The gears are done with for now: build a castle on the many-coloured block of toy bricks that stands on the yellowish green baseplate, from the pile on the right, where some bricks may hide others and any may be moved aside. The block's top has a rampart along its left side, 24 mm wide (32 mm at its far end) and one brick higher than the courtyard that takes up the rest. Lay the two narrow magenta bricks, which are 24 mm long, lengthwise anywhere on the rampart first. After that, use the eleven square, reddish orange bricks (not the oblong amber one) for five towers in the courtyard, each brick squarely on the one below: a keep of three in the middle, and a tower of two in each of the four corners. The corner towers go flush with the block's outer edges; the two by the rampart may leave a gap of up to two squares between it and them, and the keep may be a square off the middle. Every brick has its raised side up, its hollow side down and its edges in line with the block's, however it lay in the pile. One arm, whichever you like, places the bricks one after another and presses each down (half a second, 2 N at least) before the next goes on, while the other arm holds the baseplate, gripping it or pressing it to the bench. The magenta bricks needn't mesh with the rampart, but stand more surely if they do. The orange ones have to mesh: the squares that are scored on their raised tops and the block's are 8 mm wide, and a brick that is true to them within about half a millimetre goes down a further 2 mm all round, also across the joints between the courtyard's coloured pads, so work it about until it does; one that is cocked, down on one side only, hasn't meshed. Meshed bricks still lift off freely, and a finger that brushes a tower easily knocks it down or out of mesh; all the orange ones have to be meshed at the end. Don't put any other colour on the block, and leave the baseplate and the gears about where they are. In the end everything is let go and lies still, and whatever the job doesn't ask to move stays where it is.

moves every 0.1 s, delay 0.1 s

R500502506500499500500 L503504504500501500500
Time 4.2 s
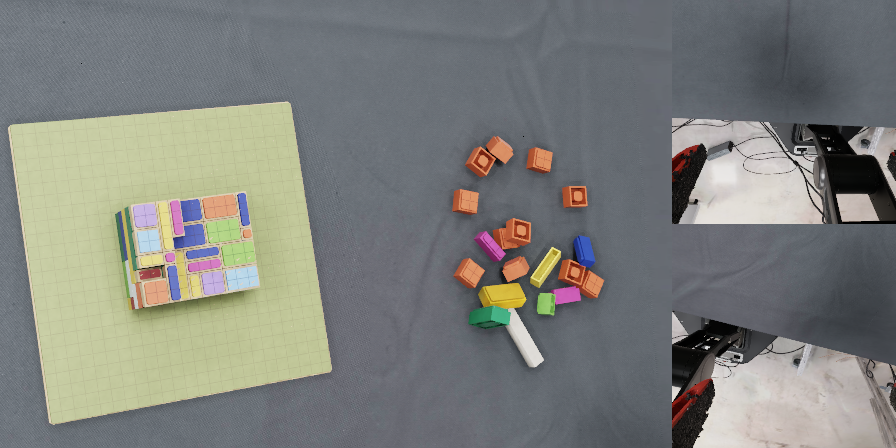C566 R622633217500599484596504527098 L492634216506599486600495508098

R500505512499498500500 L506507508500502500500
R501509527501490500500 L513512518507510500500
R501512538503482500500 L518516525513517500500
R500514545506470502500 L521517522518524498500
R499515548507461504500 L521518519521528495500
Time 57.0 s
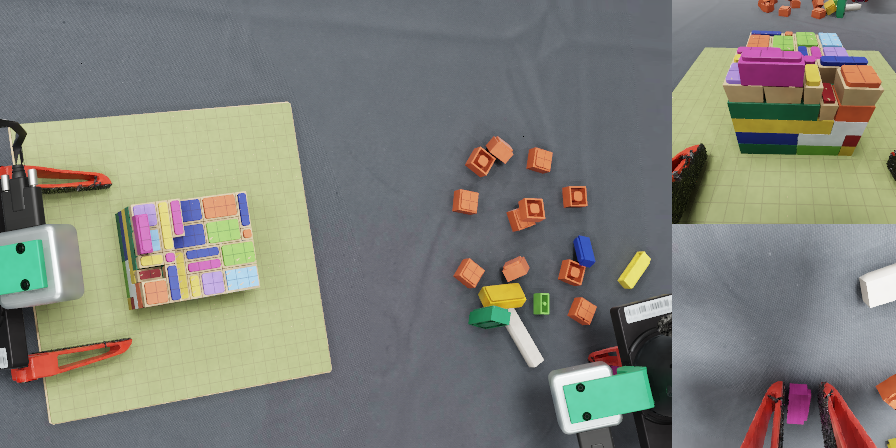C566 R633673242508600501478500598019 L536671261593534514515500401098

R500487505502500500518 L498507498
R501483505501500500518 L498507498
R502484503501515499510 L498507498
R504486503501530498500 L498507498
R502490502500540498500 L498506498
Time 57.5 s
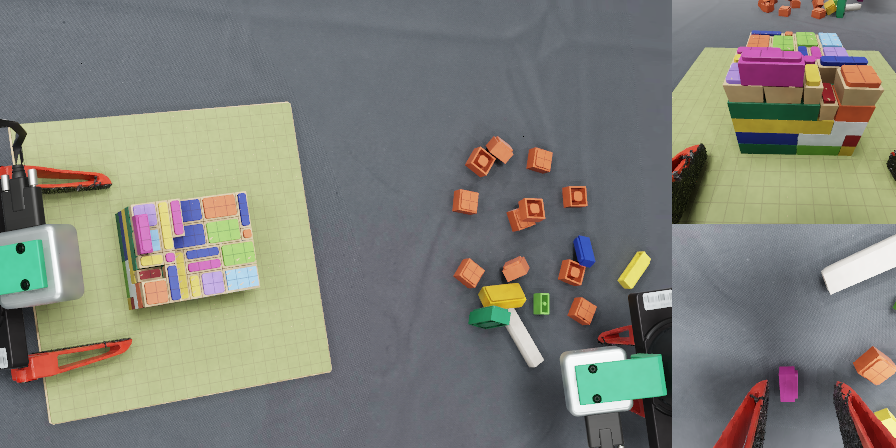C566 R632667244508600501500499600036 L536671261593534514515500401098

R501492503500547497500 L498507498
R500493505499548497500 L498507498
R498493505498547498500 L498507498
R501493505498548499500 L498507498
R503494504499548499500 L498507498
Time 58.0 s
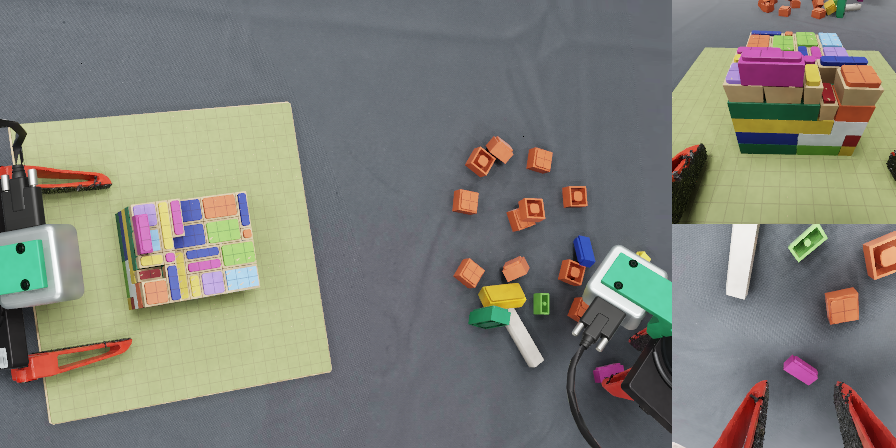C566 R632664244509599490572500569036 L536671261593534514515500401098

R505495501498546499500 L498507498
R507496498497544499500 L498507498
R506504498498527499500 L498507498
R505512499500509500500 L498507498
R502510498 L498506498
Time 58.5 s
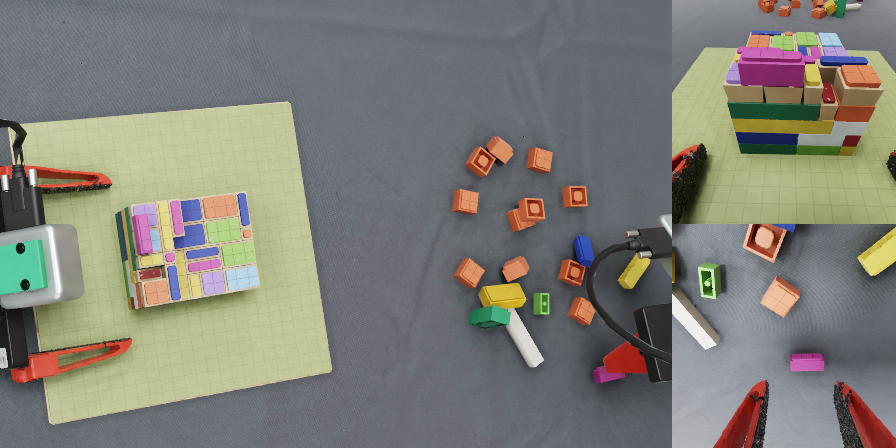C566 R633664244501599484599501510036 L536671261593534514515500401098

R502504497 L498506498
L498507498
L498507498
L498507498
L498507498
L498506498
L498507498
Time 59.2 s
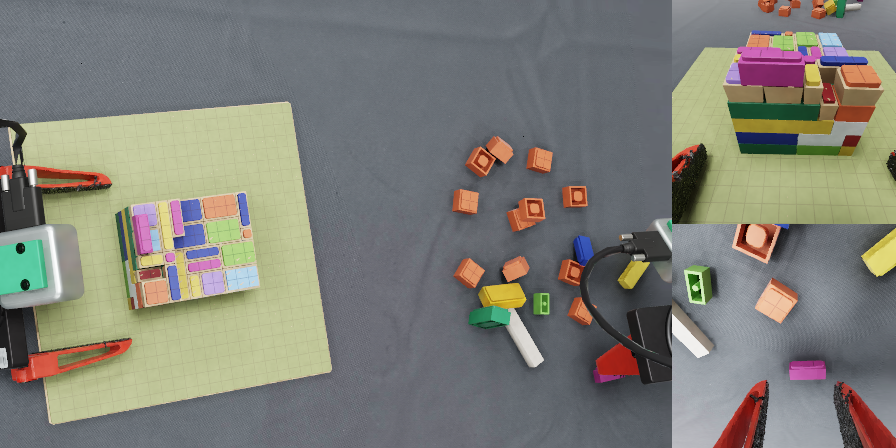C566 R633666244501599484600501509036 L536671261593534514515500401098

L498507498
L498507498
L498507498
L498507498
L498507498
R501506497498496499500 L498507498
R502513494498493499500 L498507498
R501515495498494500500 L498507498
R499514496498496500500 L498507498
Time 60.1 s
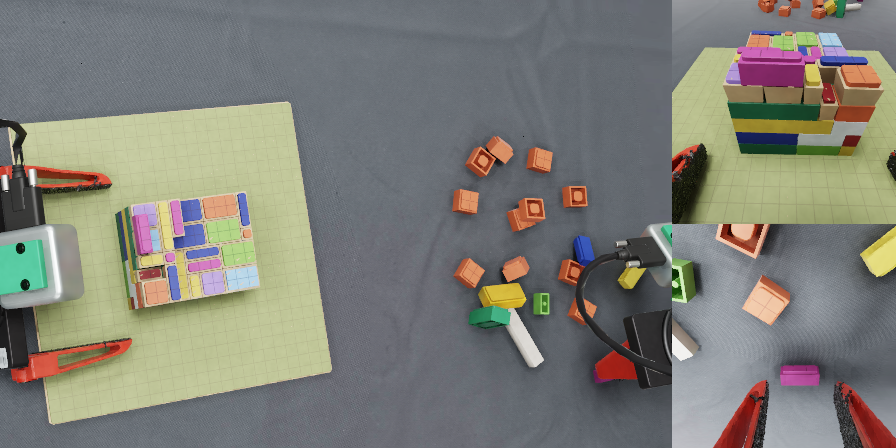C566 R634668243502598483599500513036 L536671261593534514515500401098

R499510499500497500500 L498507498
R497507500 L498507498
R498504500 L498507498
R498503501 L498507498
R497502501 L498507498
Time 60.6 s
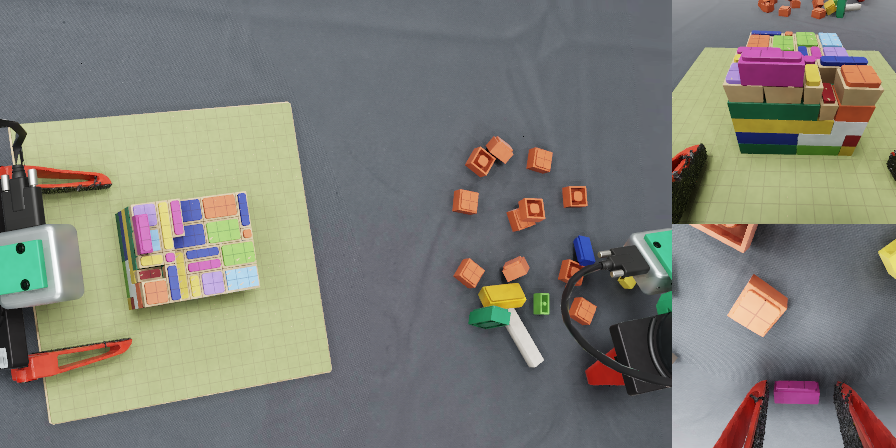C566 R635672242503598482599500515036 L536671261593534514515500401098

R497502502 L498506498
R497502502500499501463 L498507498
R498501501500499501463 L498507498
R498501500500499500478 L498507498
R498501500500499500479 L498507498
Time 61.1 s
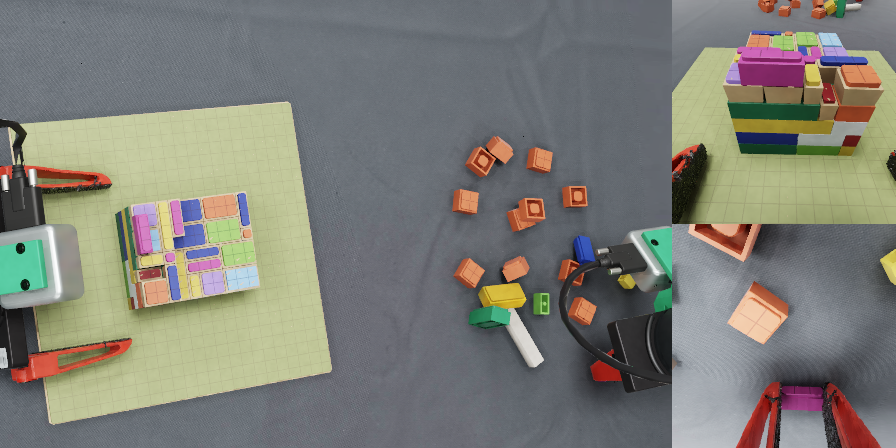C566 R635673242503598483599500515022 L536671261593534514515500401098

R498501500500499500479 L498507498
R499498501 L498507498
R499495502501500501490 L498507498
R499493500 L498507498
R500492499500500500490 L498507498
R502494498 L498507498
R502497500 L498507498
R502498499 L498507498
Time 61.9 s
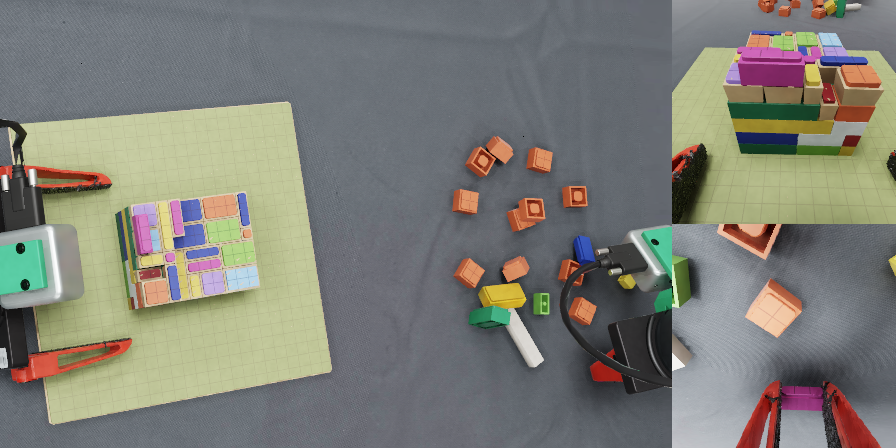C566 R634671243502599483599501517022 L536671261593534514515500401098

R502498499 L498507498
R502498499 L498507498
R502498499 L498506498
R502498500 L498506498
L498507498
L498507498
L498506498
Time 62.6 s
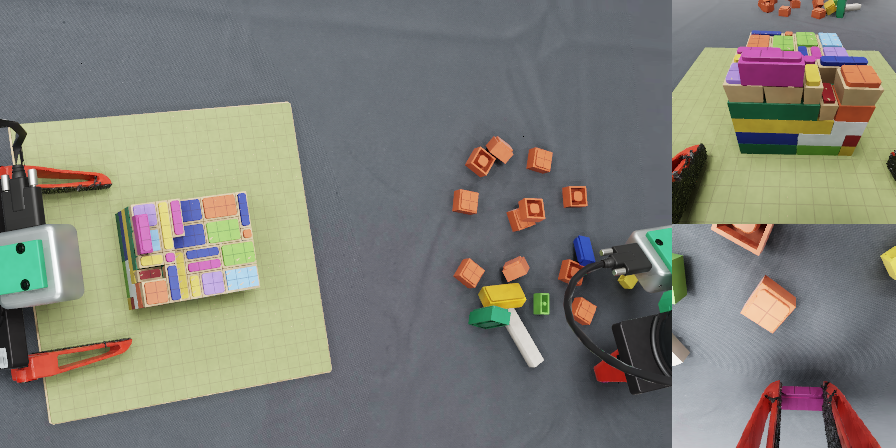C566 R634671242502598483599501516022 L536671261593534514515500401098

L498507498
L498507498
L498507498
R498493502 L498507498
R496485504 L498507498
R480487505505494501490 L498506498
R465493504509488502490 L498506498
R451499500515474507490 L498507498
R446502498520463511490 L498507498
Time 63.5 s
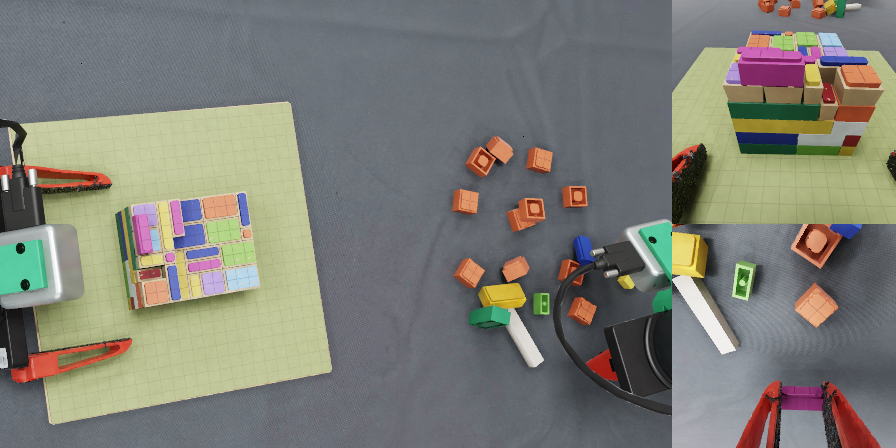C566 R627666244502600493596500527022 L536671261593534514515500401098

R451502495520460515490 L498507498
R457502496520461518490 L498507498
R465500501519463521490 L498507498
R472499502517464522490 L498507498
R474498506514465524490 L498506498
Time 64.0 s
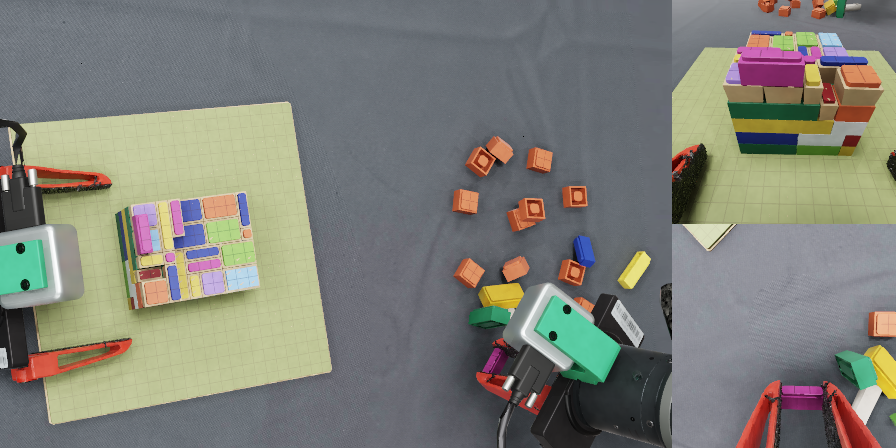C566 R602664245463591519551503586022 L536671261593534514515500401098

R474499508510466526490 L498506498
R473499510505467527490 L498507498
R470499512502467528490 L498507498
R459501511497465529490 L498506498
R449503509493462530490 L498507498
